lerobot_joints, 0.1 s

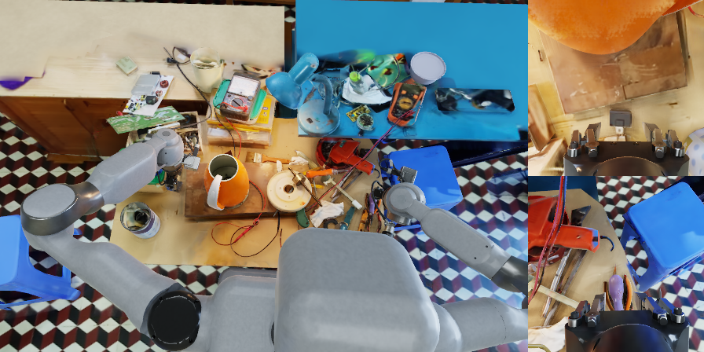R joints 6 16 -61 117 132 -19 61, 435 -324 118, 36 -9 -93, -26 -97 0, 40. L joints 155 29 -96 -90 -4 24 62, 446 387 62, 1 11 -99, -99 11 0, 59. Camera 16 59 1258, 37 1 -93, 8 -100 2
{"right_j1.pos": 5.8, "right_j2.pos": 15.6, "right_j3.pos": -60.6, "right_j4.pos": 117.2, "right_j5.pos": 131.8, "right_j6.pos": -19.5, "right_j7.pos": 61.0, "right_grip.pos": 45, "left_j1.pos": 154.9, "left_j2.pos": 29.2, "left_j3.pos": -96.5, "left_j4.pos": -90.3, "left_j5.pos": -3.8, "left_j6.pos": 23.6, "left_j7.pos": 61.7, "left_grip.pos": 67}

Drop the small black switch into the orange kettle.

{"right_j1.pos": 5.8, "right_j2.pos": 15.6, "right_j3.pos": -60.6, "right_j4.pos": 117.2, "right_j5.pos": 131.8, "right_j6.pos": -19.5, "right_j7.pos": 61.0, "right_grip.pos": 46, "left_j1.pos": 155.1, "left_j2.pos": 29.3, "left_j3.pos": -96.5, "left_j4.pos": -90.0, "left_j5.pos": -3.9, "left_j6.pos": 23.4, "left_j7.pos": 61.7, "left_grip.pos": 69}
